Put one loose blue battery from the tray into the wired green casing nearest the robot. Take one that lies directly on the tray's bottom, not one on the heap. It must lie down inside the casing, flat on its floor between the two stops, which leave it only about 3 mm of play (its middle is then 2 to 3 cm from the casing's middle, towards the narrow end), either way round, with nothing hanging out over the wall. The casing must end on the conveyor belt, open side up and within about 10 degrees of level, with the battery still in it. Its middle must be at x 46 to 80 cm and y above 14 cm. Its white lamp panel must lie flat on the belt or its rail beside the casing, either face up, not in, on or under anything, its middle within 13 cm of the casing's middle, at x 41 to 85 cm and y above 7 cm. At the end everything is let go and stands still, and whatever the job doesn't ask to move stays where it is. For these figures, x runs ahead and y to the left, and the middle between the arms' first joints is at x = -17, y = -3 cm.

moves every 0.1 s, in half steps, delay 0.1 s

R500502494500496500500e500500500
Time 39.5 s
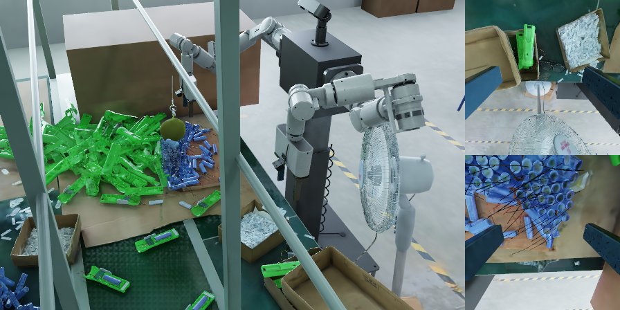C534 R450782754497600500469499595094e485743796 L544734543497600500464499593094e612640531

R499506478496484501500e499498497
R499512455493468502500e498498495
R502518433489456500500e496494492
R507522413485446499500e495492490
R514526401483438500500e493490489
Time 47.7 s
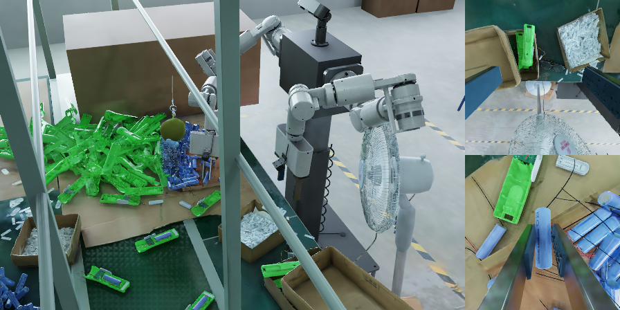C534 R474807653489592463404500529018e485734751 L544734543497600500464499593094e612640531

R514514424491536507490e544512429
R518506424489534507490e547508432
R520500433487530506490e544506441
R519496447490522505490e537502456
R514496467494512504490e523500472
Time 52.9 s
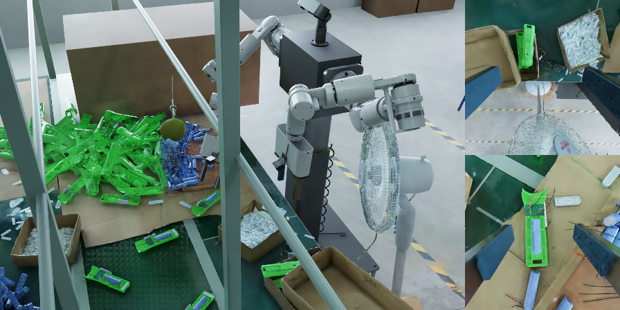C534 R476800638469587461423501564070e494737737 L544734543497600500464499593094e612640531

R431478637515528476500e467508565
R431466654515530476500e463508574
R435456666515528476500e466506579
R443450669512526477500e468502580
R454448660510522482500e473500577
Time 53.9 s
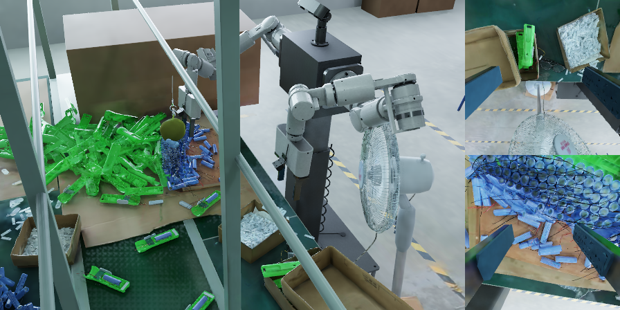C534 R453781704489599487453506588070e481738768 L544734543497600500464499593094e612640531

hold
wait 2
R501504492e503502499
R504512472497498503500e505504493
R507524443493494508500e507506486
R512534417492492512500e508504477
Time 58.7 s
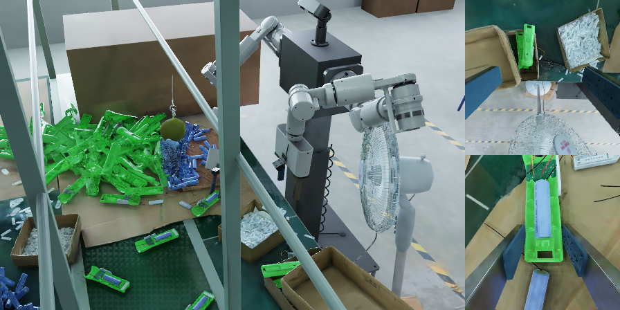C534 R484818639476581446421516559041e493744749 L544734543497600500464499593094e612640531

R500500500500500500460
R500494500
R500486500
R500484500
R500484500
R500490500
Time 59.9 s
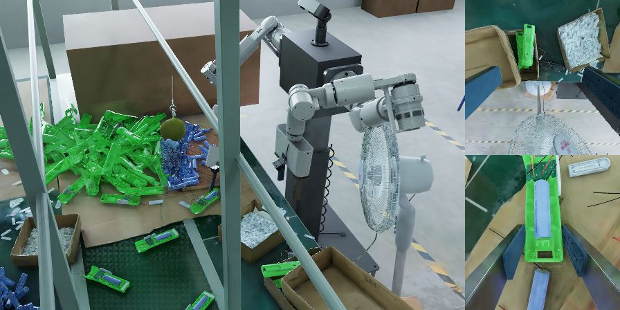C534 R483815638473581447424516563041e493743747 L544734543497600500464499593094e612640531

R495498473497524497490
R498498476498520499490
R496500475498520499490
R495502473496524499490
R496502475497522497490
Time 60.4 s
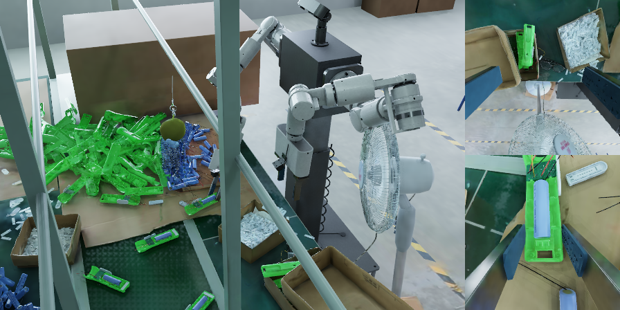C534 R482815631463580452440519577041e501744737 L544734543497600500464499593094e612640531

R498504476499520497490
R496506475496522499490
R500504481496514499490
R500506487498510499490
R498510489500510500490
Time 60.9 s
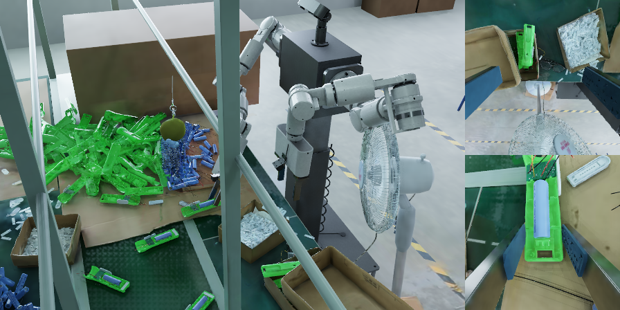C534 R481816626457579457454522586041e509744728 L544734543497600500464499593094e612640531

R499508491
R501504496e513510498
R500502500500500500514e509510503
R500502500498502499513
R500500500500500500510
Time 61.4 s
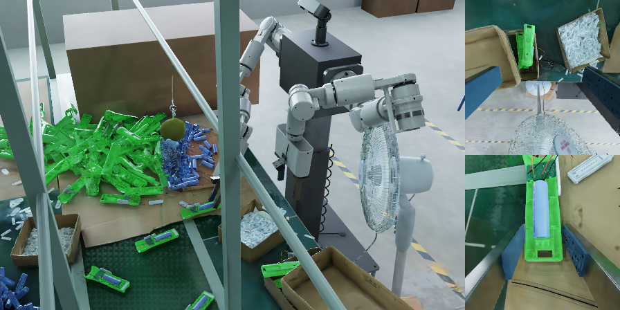C534 R481818624455579458458522588048e512744725 L544734543497600500464499593094e612640531

hold
hold
hold
R500488500
R500476500
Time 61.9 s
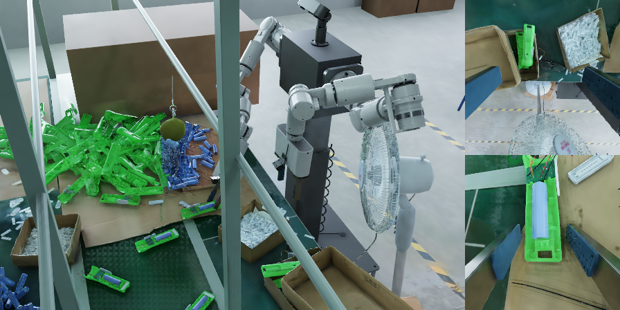C534 R481817624455579458458522588053e512744726 L544734543497600500464499593094e612640531

R500480500
R497480503500500500519
R494476506500498500519
R494474506500498500510
R494474506502498501500
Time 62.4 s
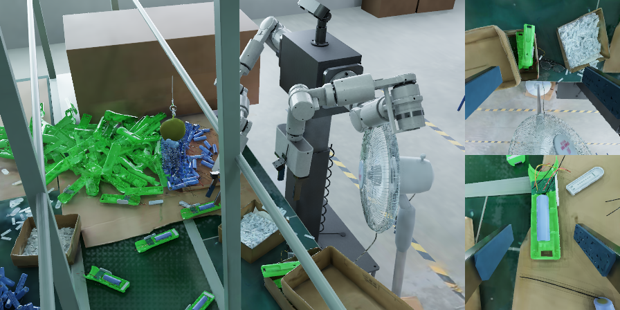C534 R480811625456579458457523587072e509743727 L544734543497600500464499593094e612640531

R494472506
R494478506
R490484511501496503500
R484488516503492503500
R481490519503492503500
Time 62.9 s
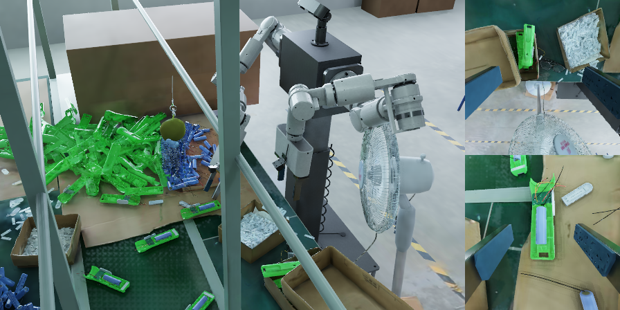C534 R478805627456579457454521586072e506742729 L544734543497600500464499593094e612640531

R483488519504492501500
R482488521504492501500
R480488521501494503500
R481488519501494503500
R484490516504494501500
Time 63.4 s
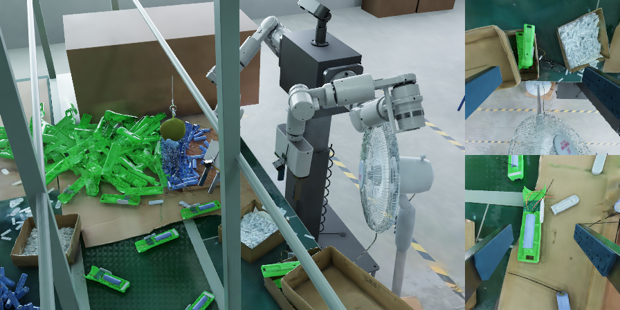C534 R473802632458579456448518584072e499741735 L544734543497600500464499593094e612640531

R483492517504492501500
R483492519503492503500
R479492522503492503500
R480492521503492503500
R479494522503492503500
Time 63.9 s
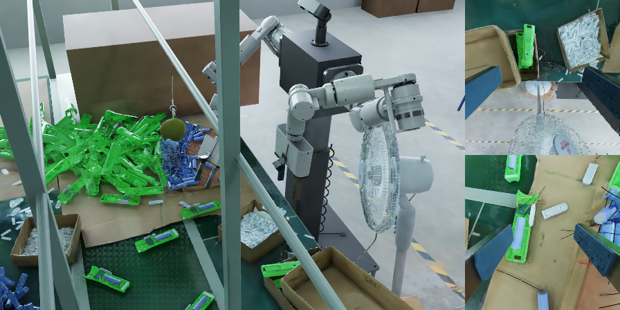C534 R469800636459580456442515580072e494739740 L544734543497600500464499593094e612640531

R480492521504492501500
R480494521504492501500
R484494516
R483496517501494503500
R483496519503492503500
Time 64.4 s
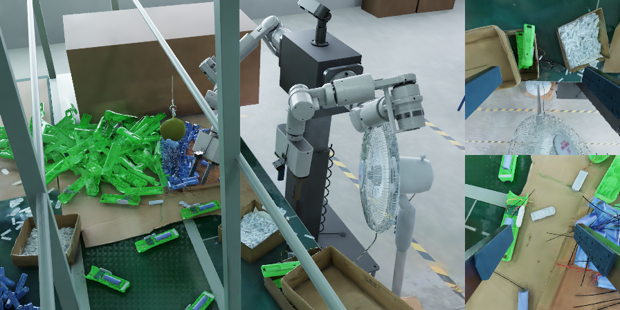C534 R464798642460580455436511576072e490738745 L544734543497600500464499593094e612640531

R479496522504492501500
R480494521504492501500
R480496521503492503500
R480496521501492503500
R479496522501492503500
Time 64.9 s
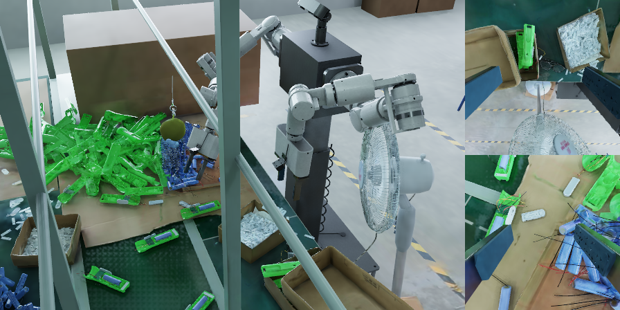C534 R459797647462580454430508571072e486736751 L544734543497600500464499593094e612640531

R486498516
R486498514504496501500
R486498516504494501500
R486496514502494501500
R486498514502494501500
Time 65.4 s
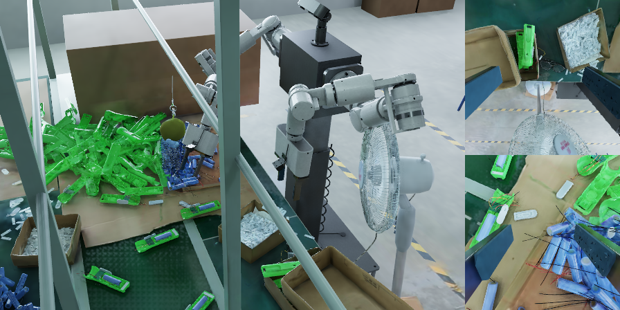C534 R455796651464581454426506567072e483734756 L544734543497600500464499593094e612640531

R487498512501494503500
R489498513
R490498511502496501500
R490500509
R493500508502496501500
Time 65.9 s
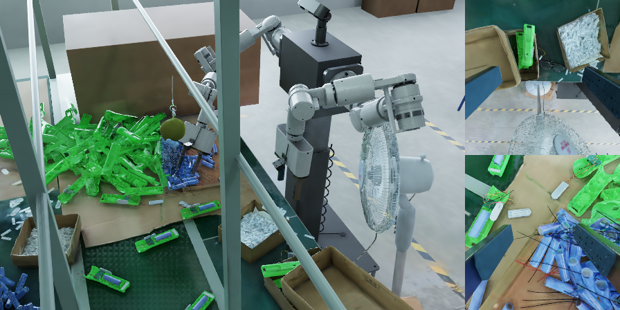C534 R453795654465581453423504564072e481733760 L544734543497600500464499593094e612640531

R493500508
R494498506
R494498506502498501500
R496500505
R496500505501498503500
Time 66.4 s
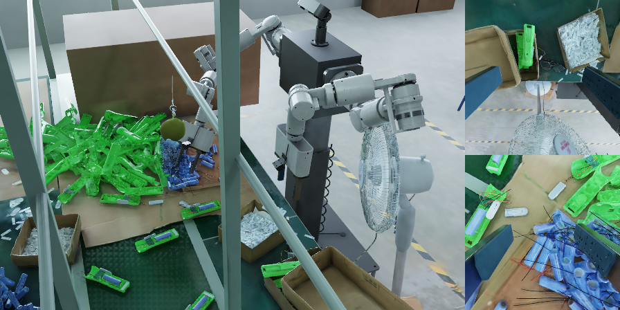C534 R451795655465581453422503562072e480732761 L544734543497600500464499593094e612640531

R496500505
R496500505
R497498503500498500500
R497500503
R496500505
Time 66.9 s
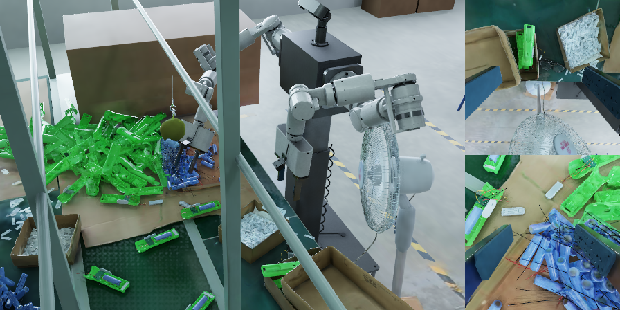C534 R450795657465581453421502561072e480732762 L544734543497600500464499593094e612640531

R496500505502498501500
R496500505
R497500503
R497500503500498500500
R497500503
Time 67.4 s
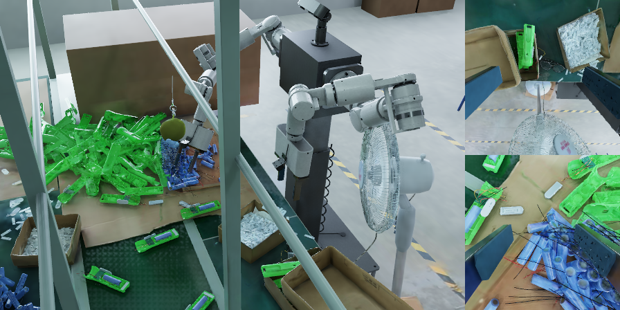C534 R449795657466581453420501560072e479731763 L544734543497600500464499593094e612640531

R496500505500498500500
R497500503
hold
hold
hold
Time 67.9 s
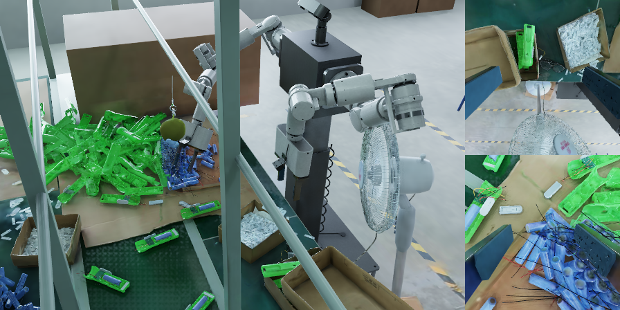C534 R449795658466581453419501559072e479731764 L544734543497600500464499593094e612640531

hold
L506506502501496496500e497500501
L521520507504488489500e489498502
L543538517507474479500e477496505
L563552525511462470500e465496509
L582560533510452459500e452496511
L597560538509440450500e441500511
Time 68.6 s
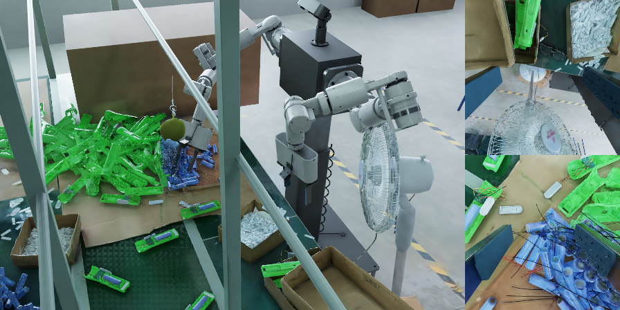C534 R449795658466581453419501559072e479731764 L554743547514599507443502582094e606639532

L607556544505432444500e436504513
L612546548498426440500e431506516
L613534553493422436500e426512516
L608522553486420431500e424518518
L598512552480422429500e424526518
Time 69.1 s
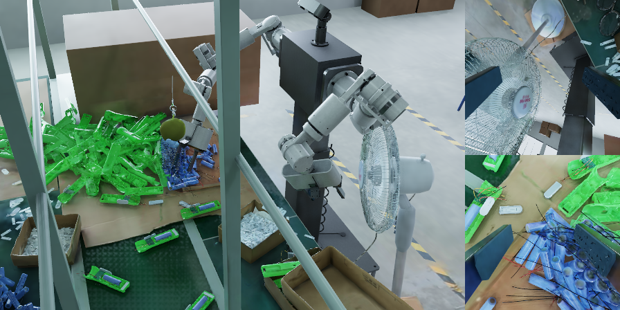C534 R449795658466581453419501559072e479731764 L583755559552580531415544529094e588641536

L586506550475426432500e426530516
L573502545470430434500e432532518
L559498538469436436500e439534517
L546498531469442443500e446534515
L536500525471452450500e454530516
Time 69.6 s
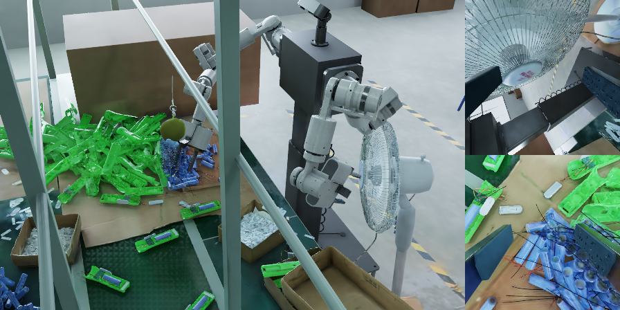C534 R449795658466581453419501559072e479731764 L603755571565553554459585465094e571649540

L525500519474462459500e464526513
L519500513481474470500e475518510
L510500508489486483500e485510505
L503500503496494494500e495504502
hold
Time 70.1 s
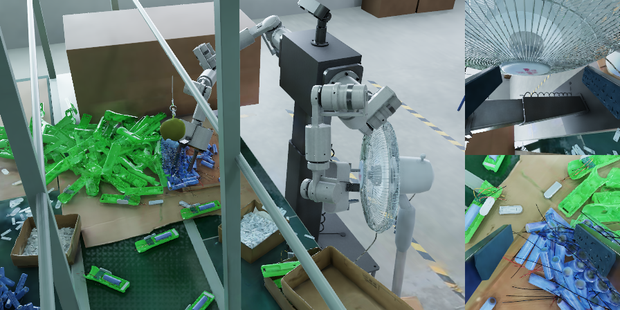C534 R449795658466581453419501559072e479731764 L608755575564545563496583445094e563654543

hold
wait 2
L502498501499504497500e494502504
L508494501499512491500e476508519
L516488503498524480500e454520541
L522484504495538471500e436532562
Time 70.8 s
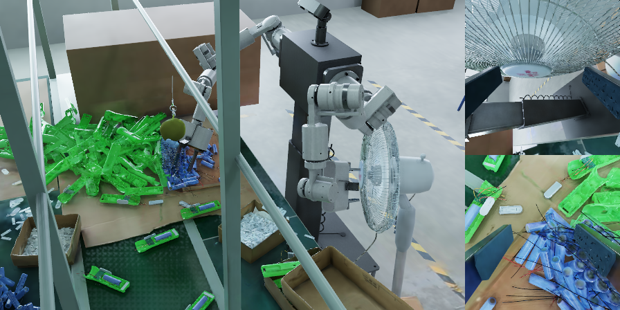C534 R449795658466581453419501559072e479731764 L609754575569542559497583444094e559656547

L528480504494550464500e425544580
L530476504495560460500e422556595
L531474502498566459500e425570609
L527474501498572459500e435580619
L521478501499574460500e447588621
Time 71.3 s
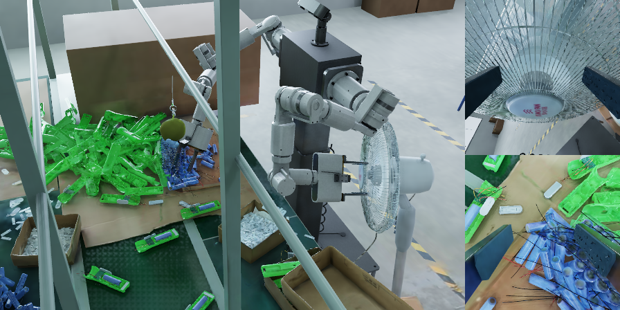C534 R449795658466581453419501559072e479731764 L616749576598515513495581442094e542669569

L516482503504574463500e462590618
L511486504509570469500e477584613
L506492506511564476500e492572601
L504498508510554482500e500560585
L502500507511540487500e503546563
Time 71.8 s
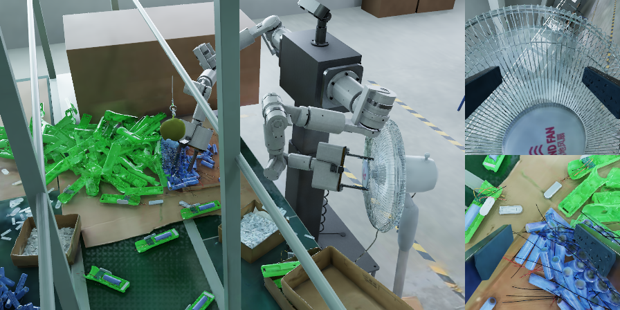C534 R449795658466581453419501559072e479731764 L619745577587490453484586452094e534689597

L502500505507522492500e504526537
L501500503501508498500e501510515
hold
hold
hold
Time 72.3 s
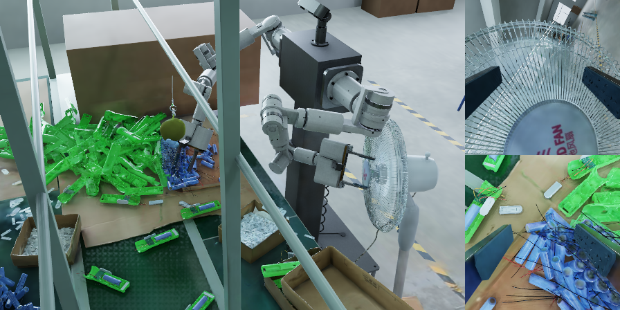C534 R449795658466581453419501559072e479731764 L619745578579488440482589458094e534694604

hold
L495500502503502499500e500500500
L485498505508504494500e500500500
L483496505508504494500e500498500
L492498504505502498500e500498500
L497500501
hold
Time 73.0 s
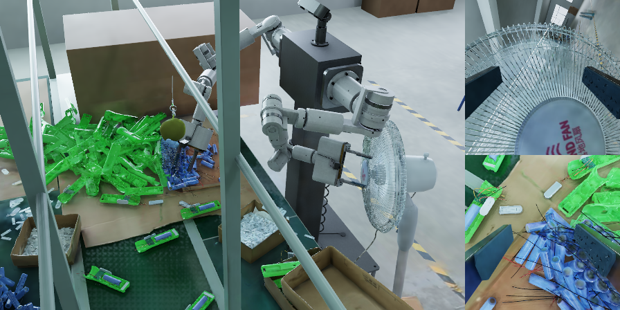C534 R449795658466581453419501559072e479731764 L617744579578489439484591463094e535694604

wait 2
L495508496503504503500e501500503
L482534491514510507500e501498503
L462570489526518516500e502498501
L438602495540526525500e501494498
L414626510551530531500e501490496
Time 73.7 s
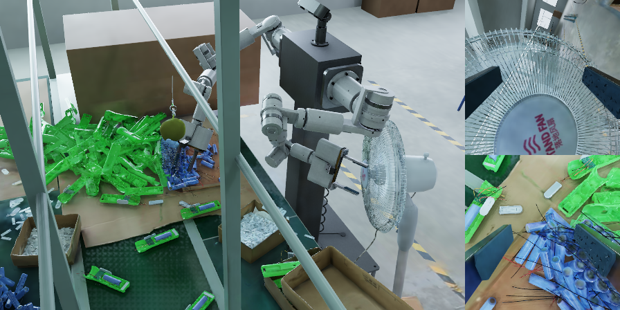C534 R449795658466581453419501559072e479731764 L611755577572505431473594478094e535693604

L387642537559534536500e502488494
L363646570564536540500e502488494
L344638606568536543500e503490492
L330616639569536545500e501490490
L323584665568534547500e501490490
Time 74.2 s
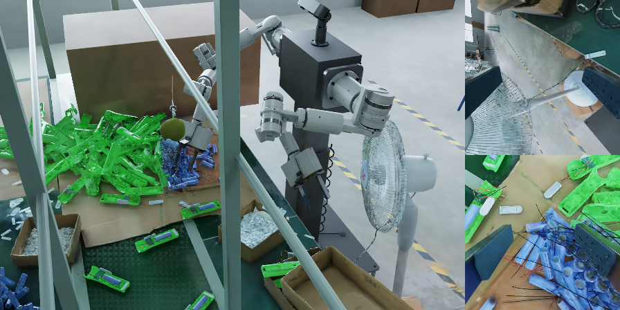C534 R449795658466581453419501559072e479731764 L576791595536566434445572542094e535690603

L325550678564530546500e501490490
L336516677557526543500e501492492
L354488661550522539500e501494492
L381472634541518534500e501494492
L413468601529512525500e500496494
